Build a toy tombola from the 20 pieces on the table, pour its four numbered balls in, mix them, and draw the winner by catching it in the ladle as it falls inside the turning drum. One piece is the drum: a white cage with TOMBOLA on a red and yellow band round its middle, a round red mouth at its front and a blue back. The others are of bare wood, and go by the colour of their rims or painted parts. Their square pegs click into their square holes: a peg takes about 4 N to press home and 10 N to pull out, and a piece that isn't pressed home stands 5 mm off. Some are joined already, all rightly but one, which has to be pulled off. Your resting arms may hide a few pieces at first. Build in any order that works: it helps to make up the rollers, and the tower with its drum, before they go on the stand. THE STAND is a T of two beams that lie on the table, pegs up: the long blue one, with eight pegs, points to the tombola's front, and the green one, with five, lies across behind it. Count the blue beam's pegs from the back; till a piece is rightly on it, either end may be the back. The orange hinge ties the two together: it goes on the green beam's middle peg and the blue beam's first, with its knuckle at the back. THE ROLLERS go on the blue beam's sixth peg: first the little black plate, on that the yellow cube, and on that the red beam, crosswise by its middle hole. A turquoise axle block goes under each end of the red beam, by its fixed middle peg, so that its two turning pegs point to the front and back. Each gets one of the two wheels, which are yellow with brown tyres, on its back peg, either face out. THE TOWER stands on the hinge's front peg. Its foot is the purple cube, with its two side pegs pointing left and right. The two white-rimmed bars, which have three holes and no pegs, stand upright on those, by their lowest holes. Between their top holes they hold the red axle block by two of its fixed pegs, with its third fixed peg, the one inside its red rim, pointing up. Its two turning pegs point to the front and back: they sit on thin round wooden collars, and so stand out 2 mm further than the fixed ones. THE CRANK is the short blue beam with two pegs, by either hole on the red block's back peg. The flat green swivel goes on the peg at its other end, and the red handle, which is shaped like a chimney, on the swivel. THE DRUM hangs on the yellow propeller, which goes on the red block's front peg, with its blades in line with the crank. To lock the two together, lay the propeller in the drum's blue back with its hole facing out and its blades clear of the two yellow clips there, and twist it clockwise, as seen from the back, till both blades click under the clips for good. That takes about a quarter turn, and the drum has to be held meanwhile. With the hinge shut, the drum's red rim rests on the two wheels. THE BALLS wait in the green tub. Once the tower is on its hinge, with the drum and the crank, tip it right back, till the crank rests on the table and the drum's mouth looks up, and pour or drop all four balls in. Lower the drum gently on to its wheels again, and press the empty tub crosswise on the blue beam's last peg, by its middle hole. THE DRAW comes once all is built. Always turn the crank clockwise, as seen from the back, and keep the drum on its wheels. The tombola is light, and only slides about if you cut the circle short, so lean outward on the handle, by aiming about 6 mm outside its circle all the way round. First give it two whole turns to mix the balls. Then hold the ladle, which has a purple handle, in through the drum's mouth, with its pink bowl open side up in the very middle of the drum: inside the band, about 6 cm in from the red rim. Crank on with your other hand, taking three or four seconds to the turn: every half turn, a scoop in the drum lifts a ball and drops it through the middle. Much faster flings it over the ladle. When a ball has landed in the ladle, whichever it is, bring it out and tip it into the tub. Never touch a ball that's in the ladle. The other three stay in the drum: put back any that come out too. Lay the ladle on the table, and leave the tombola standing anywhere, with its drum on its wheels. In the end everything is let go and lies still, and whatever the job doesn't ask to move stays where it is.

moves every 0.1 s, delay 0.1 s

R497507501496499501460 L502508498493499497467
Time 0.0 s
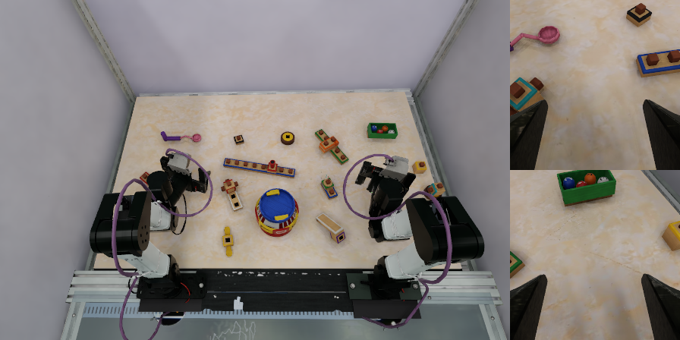C560 R593722374533518593594500466096 L440724383533521592594501466095

R495514503492499502460 L504516497486499493467
R487517513487497504460 L509515500476497487475
R480516524483497507481 L513506506471495482500
R468507537482495509486 L519486514469492477500
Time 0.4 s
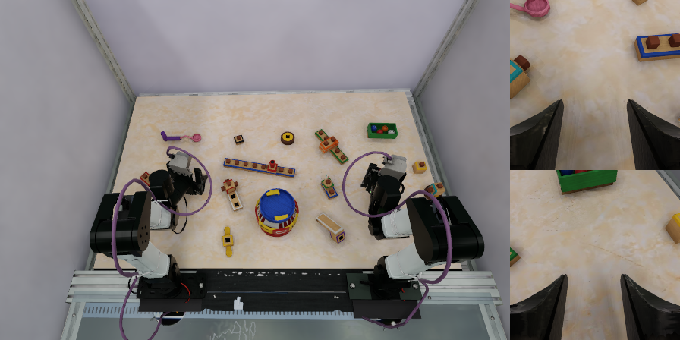C560 R592726376532526591594499467049 L441730381534533588594490468063

R460504541479494511495 L523478515466490474500
R454503541478493511500 L526480511462487472500
R450505539476493511500 L528484509459486472500
R446508532474494511500 L529490504457483473500
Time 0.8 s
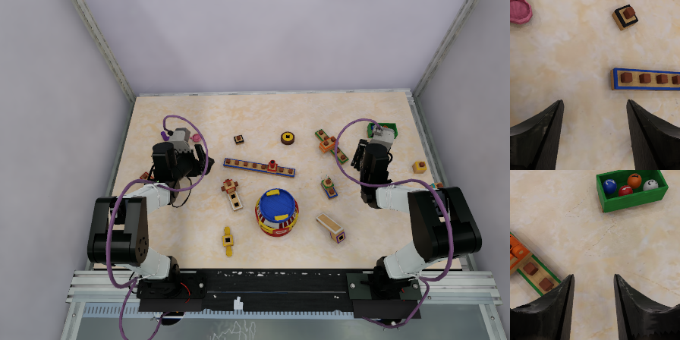C560 R581720393524538589596504473040 L448721389536547580591462481063

R443508527473494510500 L530496502455482475500
R440506519473495509500 L530501497453479477500
R439506513472496509500 L530500496452477479500
R438506504470497508500 L529498494453475482500
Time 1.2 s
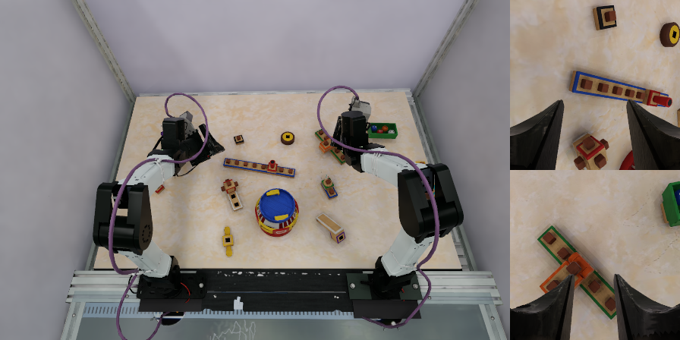C560 R563718407513556582597509479040 L458717393539566565580441513063

R438506497469498506500 L529498493453473484500
R439506485468499505500 L528500488452471488500
R439506475467499503500 L527501485452470490500
R443507461466500501500 L525502482452468494500
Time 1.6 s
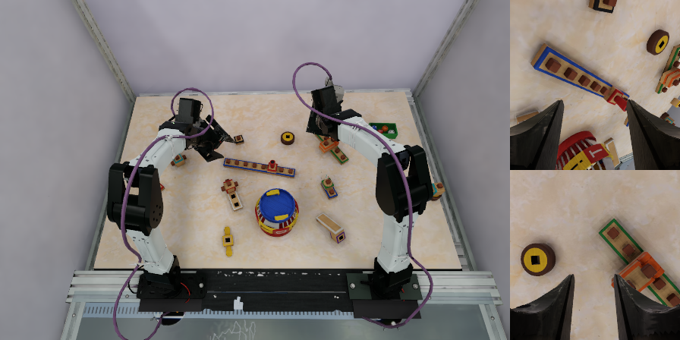C560 R542715413504573568598511481040 L468716395538582543563443553063

R446506453466501499500 L524503480453467497500
R452508441467503497500 L523507481456467501500
R456508435468503496500 L522511481458467503500
R461512431471503495500 L520525483464470505500
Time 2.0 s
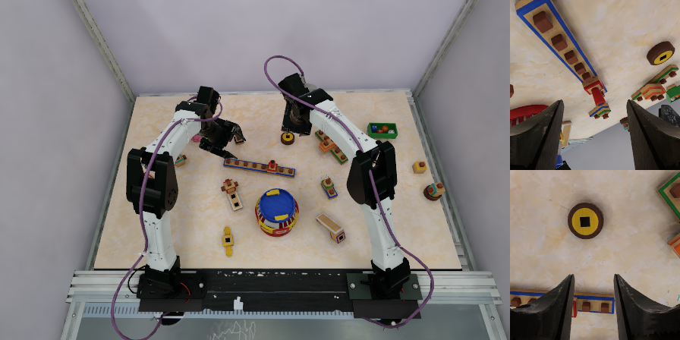C560 R521714406501587548598509481040 L477717394533593518541469586063

R464514433474503495500 L518535485470473506500
R472518446480503495500 L516538487479482505500
R477520460487502497500 L515534490486489504500
R490518476492501497500 L511520493493495502500
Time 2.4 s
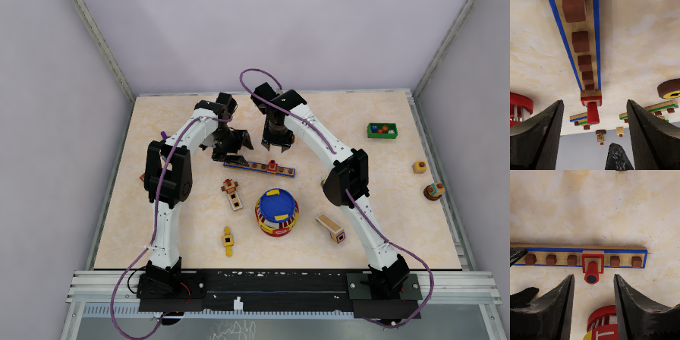C560 R506717392502595531598504481040 L484728391527596500522494597062

R498513487496501498500 L506512494496499502500
R501504494498501499500 L502506495497500501500
R501499496 L499506494497500501500
R501494497 L498506494497500501500
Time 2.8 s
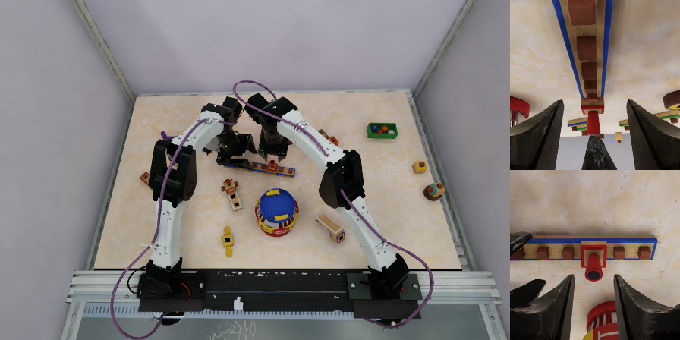C560 R505722387505597525598500481040 L487731390526597498521497598062

R501494497 L498505494497500501500
R501493498 L498505494496500501500
R500491498 L498504495497500501500
R500491498 L499504495497500501500
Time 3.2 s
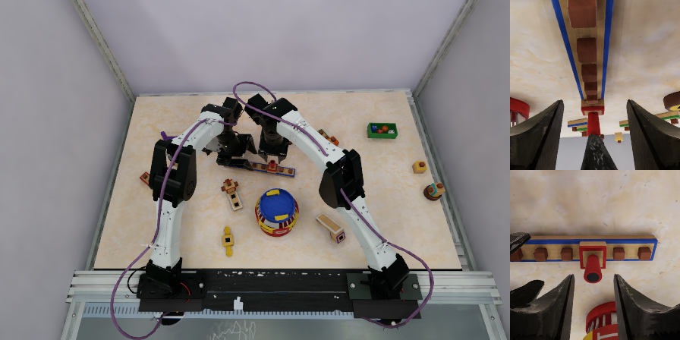C560 R505723387506597525598499481040 L487731390526597498521497598062

R500491498 L499502496
R500491498 L499502497
R500490499 L499501497
R500490499 L499501497
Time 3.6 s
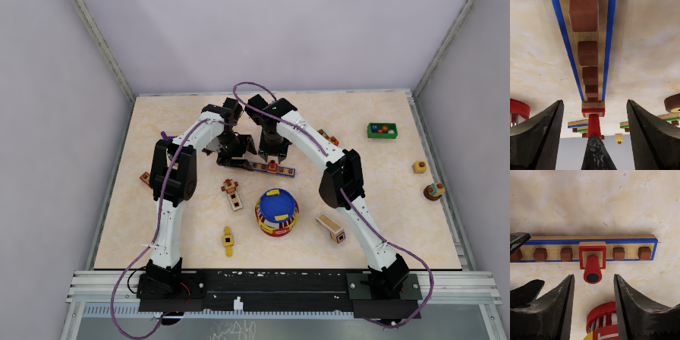C560 R505724387506597525598499480040 L487732389526597497521498598062

R500491499 L499500498
R500494499
R500498498
R501502498
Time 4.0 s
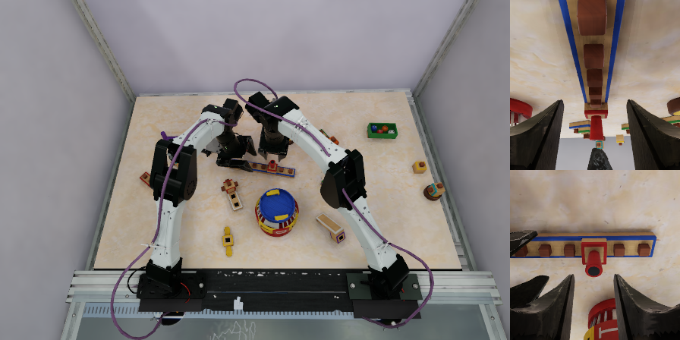C560 R505720387504596527598501480040 L486732388525597495521499598062

R501503498
R500503498
hold
hold
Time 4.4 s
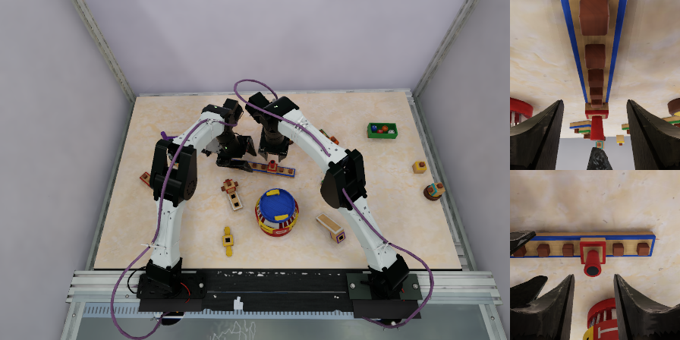C560 R505721387505596526598500480040 L486732388525597495521500598062

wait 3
R499502501 L502500502
R497504503501500501500 L504502502501499499500
R496507503 L506505503
R495511504 L509507503
R495514504 L511510503
R495513505502500502500 L511512502
R495514505502500502500 L511512502
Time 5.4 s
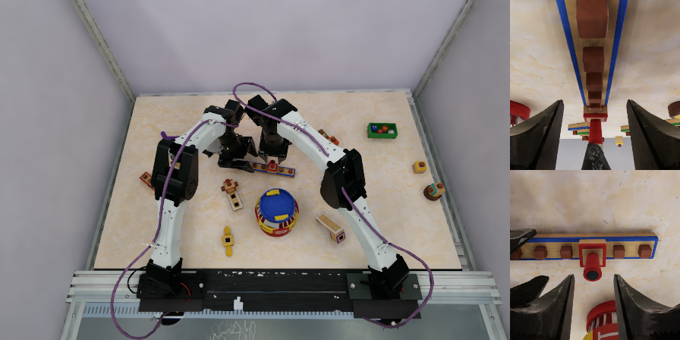C560 R505724386506597525598499480040 L488734388525597495520500598062

R495511505503500503500 L510512501
R495508506504500503500 L509513500
R495506505504500503500 L509515498
R495503506503500503500 L507514497
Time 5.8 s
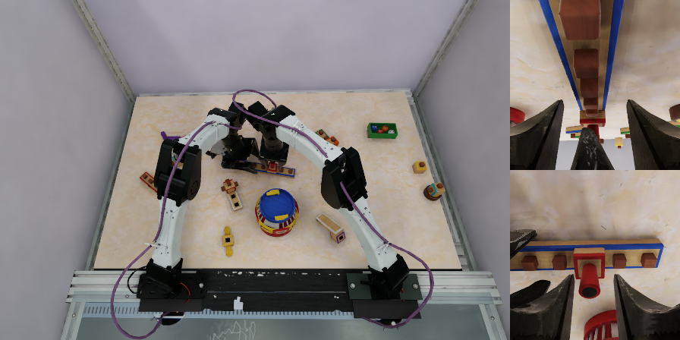C560 R506730385507597523598498480040 L490737389526597496520499598062

R496502504503500502500 L505512497499499499500
R497500504502500502490 L503508497499499499482
R498500503502500502490 L502506498500500499482
R498498503502500502487 L502505498500500499481
